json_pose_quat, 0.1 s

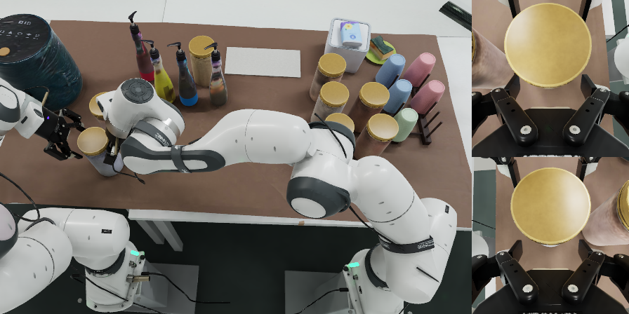R 284 410 132, 3 46 -89, 100 -7 0, 82. L 287 493 136, -3 -52 -86, -100 4 1, 82. Camera -196 18 1077, 44 2 -90, 5 -100 0
{"right": {"position": [0.284, 0.410, 0.132], "rotation": [0.162, -0.710, -0.663, -0.171], "gripper": 0.082}, "left": {"position": [0.287, 0.493, 0.136], "rotation": [0.197, 0.668, -0.694, 0.181], "gripper": 0.082}}

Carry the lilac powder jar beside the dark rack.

{"right": {"position": [0.287, 0.433, 0.130], "rotation": [0.168, -0.707, -0.662, -0.183]}, "left": {"position": [0.289, 0.481, 0.129], "rotation": [0.202, 0.659, -0.700, 0.188]}}
